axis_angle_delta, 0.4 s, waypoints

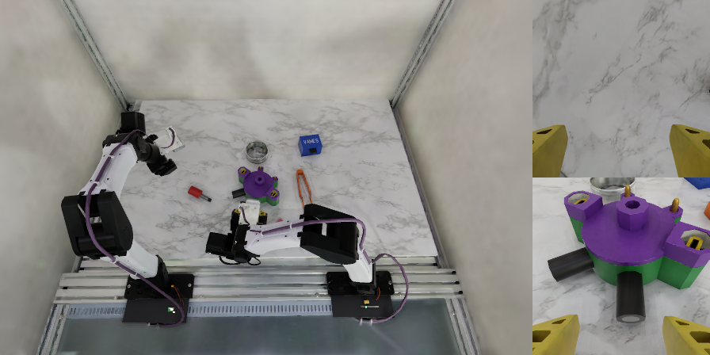R 214 30 64, 87 -11 -47, -14 -99 -2, 54. L 382 312 137, 45 -17 -88, -78 -56 -29, 65. Camera -171 -4 943, 51 -2 -86, -1 -100 1

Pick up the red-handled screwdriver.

right position: 0.0 -0.5 0.1; rotation: -0.58 -0.80 -0.13 3.2; gripper: 5.4
left position: -3.2 -2.1 -0.5; rotation: -0.25 0.42 -0.87 24.3; gripper: 6.3
